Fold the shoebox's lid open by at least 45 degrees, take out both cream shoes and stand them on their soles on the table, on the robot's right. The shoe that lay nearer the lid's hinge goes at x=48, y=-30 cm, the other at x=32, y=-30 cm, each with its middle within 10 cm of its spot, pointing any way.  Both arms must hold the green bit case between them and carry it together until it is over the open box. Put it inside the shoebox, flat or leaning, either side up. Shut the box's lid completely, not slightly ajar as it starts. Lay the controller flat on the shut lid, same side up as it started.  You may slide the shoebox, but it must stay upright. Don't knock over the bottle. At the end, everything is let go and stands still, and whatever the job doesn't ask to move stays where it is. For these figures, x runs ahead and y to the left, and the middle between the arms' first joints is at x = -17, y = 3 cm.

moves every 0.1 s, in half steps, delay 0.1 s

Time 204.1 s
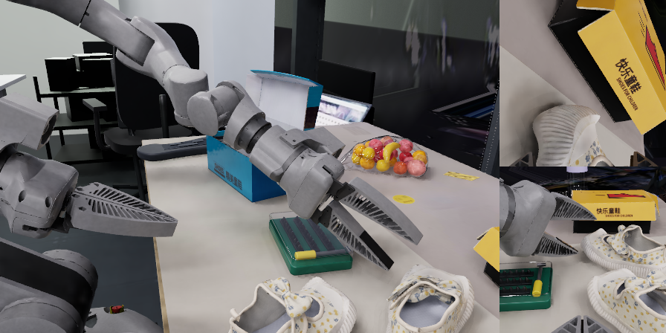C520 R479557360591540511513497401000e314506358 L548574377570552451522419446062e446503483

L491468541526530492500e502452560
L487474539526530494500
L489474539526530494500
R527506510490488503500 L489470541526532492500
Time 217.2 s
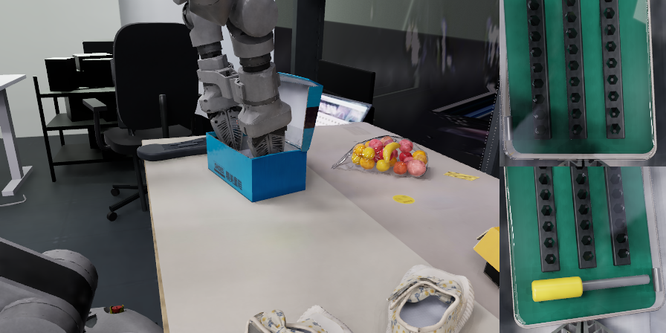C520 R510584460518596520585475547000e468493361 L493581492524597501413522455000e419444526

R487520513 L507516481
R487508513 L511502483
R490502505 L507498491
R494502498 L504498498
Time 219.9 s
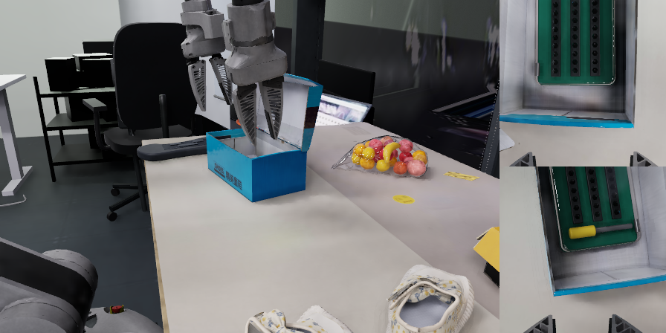C520 R505556440514598516590481539035e469475346 L479549503518598496414514451077e393434534

R503490426493518511500e494456470 L486462555493494509527e470484498
R517480455496512502500 L496470536496496504513e482484495
R513486451496514504500 L518468523498500500500
R504490436495518510500 L521472517498502504500
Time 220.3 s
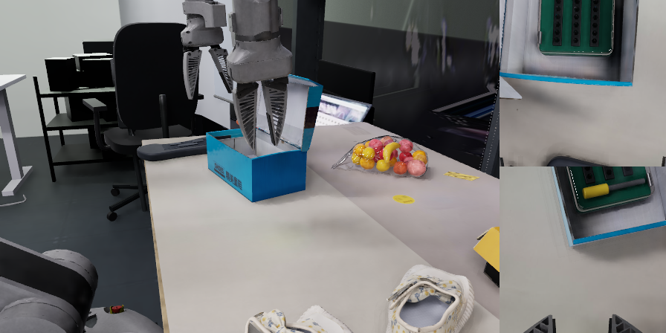C520 R505555428508599510595489530035e468469341 L477543511513599493415507448103e391432533

R505488425493520511500e488464471 L525472518498502506500
R507490449494512506500e491460481 L517484513
R515482455496512502500 L534488498500504502500
R508486441496516506500 L555484484502508502500
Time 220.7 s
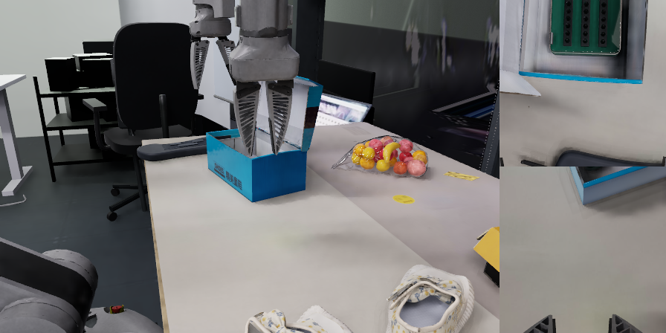C520 R505554416503600505598496520035e466464336 L483538513511599492414505449103e396428529

R505490427495518508500 L559486478502508504500
R505492450496512506500e487468481 L537496483502506504500
R505494452498514504500e485466479 L539500483502506504500e551484460
R510488443498516502500 L553494476500508504500e561486452
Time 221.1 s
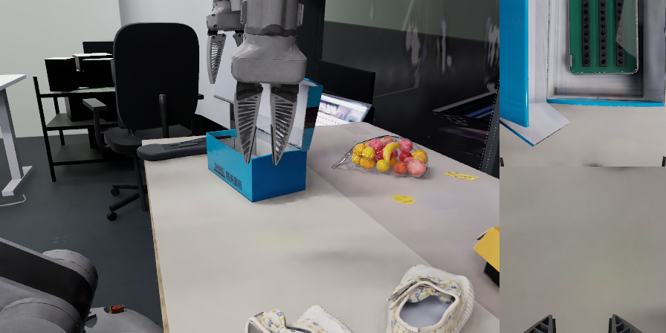C520 R505553403496600502600503509035e464461331 L493536509508599493412504453103e407425522

R507494431496520504500 L562492474502510502500
R503496452498514504500 L539500481502506502500
R503500450498514502500e482480475 L525520480
R500506436498518504500e476480468 L528534474500504502500
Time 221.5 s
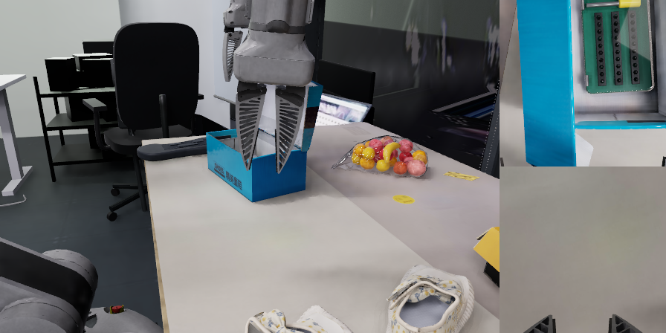C520 R504554390492600500600508497035e460458325 L502535505507600494410504456103e416425515

R507500433500520502500 L530544472
R505500456500514500500 L521534479
R501504452500514500500 L499518484492508497500
R496508436500518502500e474490468 L487508485485514491500e464498533
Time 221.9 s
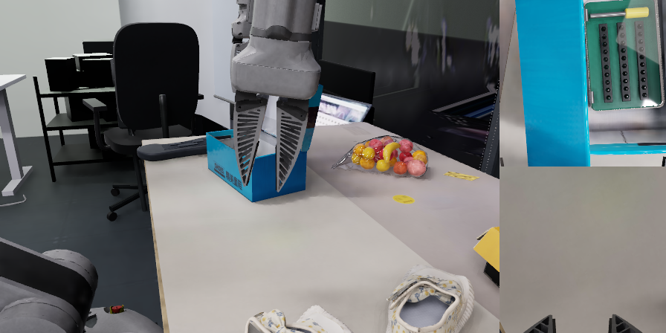C520 R505555379491600501599509486035e456456319 L505541501507599492409503459103e420427514

R497510426498522502500e472488466 L481504487483516489500e453500541
R509496457500512498500 L491496485487512491500
R505500454500514500500 L491498489487512491500
R500508436500518502500 L485502489485514489500
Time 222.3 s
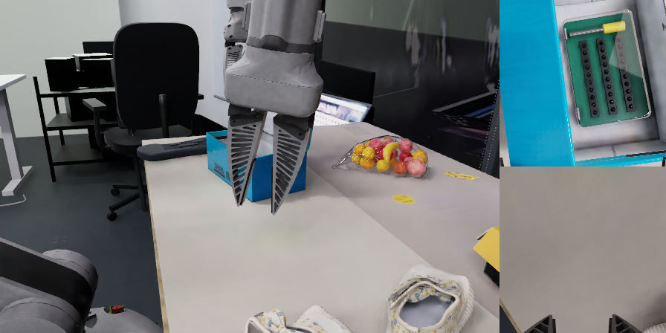C520 R503557367489599501596511474035e451456313 L502541498512598482406505468103e412428521

R501508426498522504500 L481502485483516487500
R503504450498514502500e483490485 L489500489487510491500
R504504448498514500500e481486485 L491502489487510491500
R506502441500516500500 L485506489485514489500
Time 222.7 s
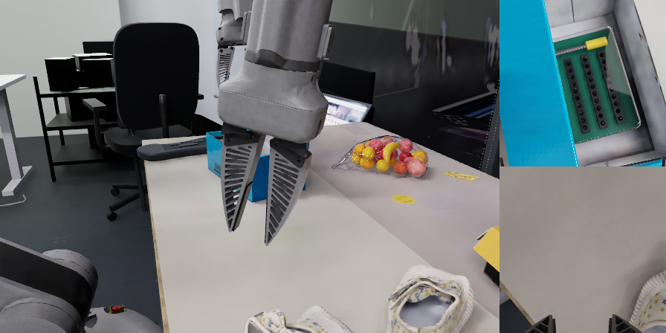C520 R502559354486599501592514462035e447456308 L498542497516595472403509475103e405432528

R503504432500520500500 L481508487481516489500
R505504452500514500500 L487504489487512493500e481516515
R503504450500514502500 L496518498487510493500e495518510
R499508432498518502500e481494487 L506526502485514489500
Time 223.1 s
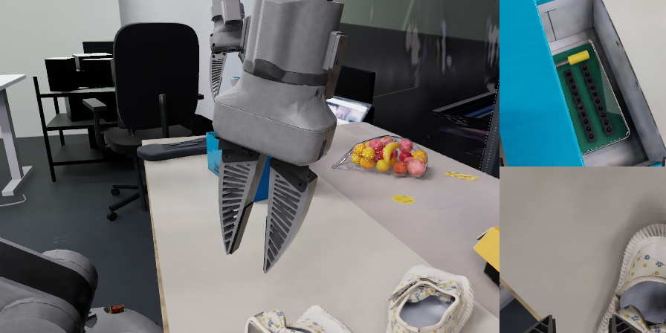C520 R502560343484599503586516452035e443456305 L495544495518590461402513484103e401438533

R501508426498520502500e479492485 L504540506483514489500
R511498455500514498500 L500534504487510493500
R509498483 L502546506485514489500
R506500494 L505560508481522483500
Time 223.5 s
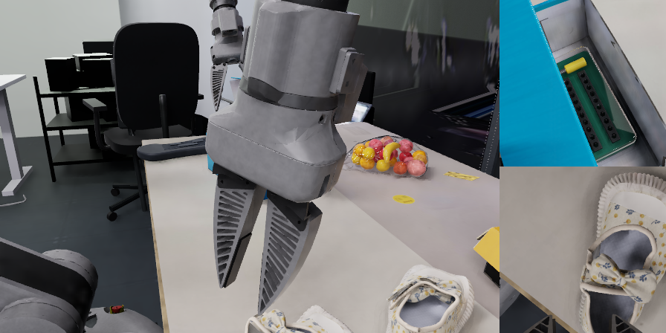C520 R502561333483598504581516443035e440456303 L496550496521584450402519492103e402445535

R504500494e502482506 L494560506487526481500
R504500496e503480508 L488548499492526476500
R514494499 L487536491496526472500
L483536489498526472500
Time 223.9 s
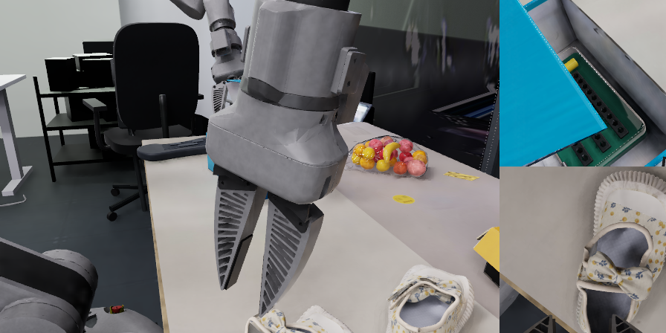C520 R502561333484599504581516443035e440454303 L494559496524577441407536509103e406454537

L477540488498526472500
L473548488500526472500
L465538512499518482500e504522502
Re502486506 L460524537497510490500e504518502
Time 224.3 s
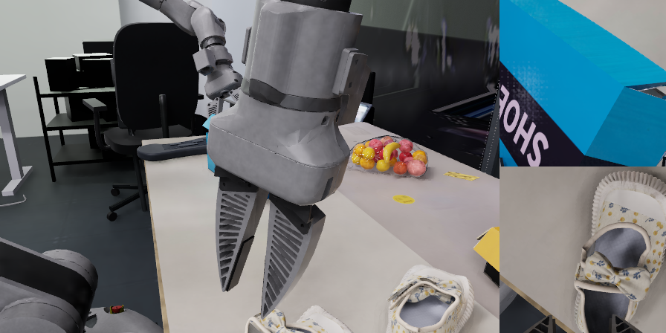C520 R502562332484599504581516443035e440454303 L488567495527573437418552524103e405459538

Re502486506 L461496541510516499500
R506494500 L454476533519522507500
R500500500 L460460531522526504500
L458458531524526504500
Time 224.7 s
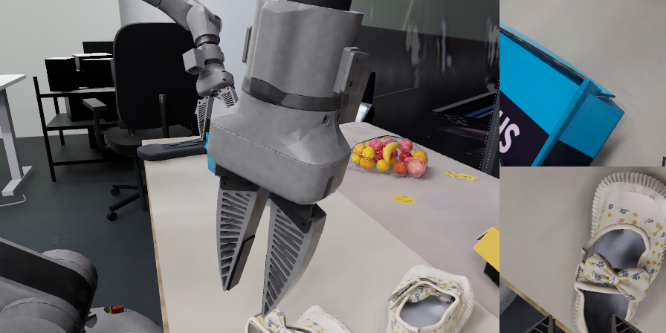C520 R502562332484599504581515443035e440452304 L478565503517580443421546541103e404456538

L460458531524526504500
L462458531524526504500
L460474529524528504500
L462486529524528502500
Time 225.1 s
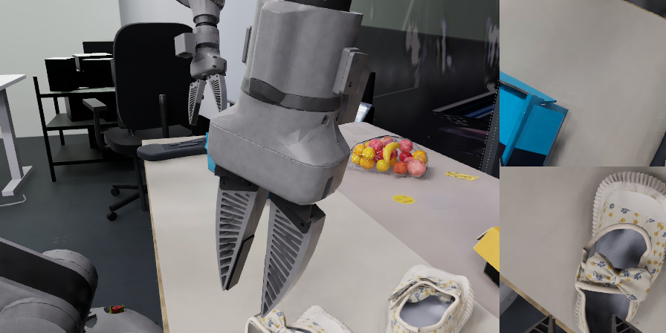C520 R502562332484599504581516443035e440452304 L469559509504590457429533562103e402449537

L462506529524528504500
L464520527522528502500e507478489
L466526524520526503500
L477518518518522501500
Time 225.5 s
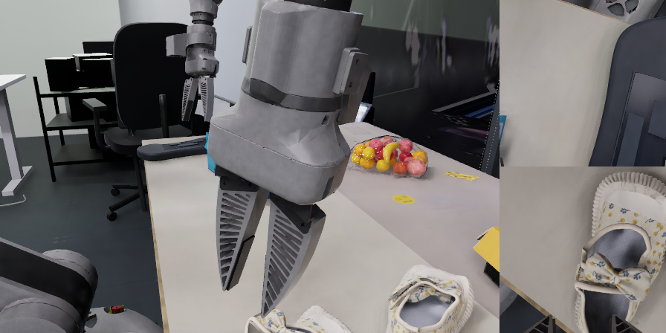C520 R502562332484599504581516443035e440452304 L461564516494596473442519579103e402446536

L481518511514518501500
L490510505506508502500
L492508505506506502500
L488512507508508501500
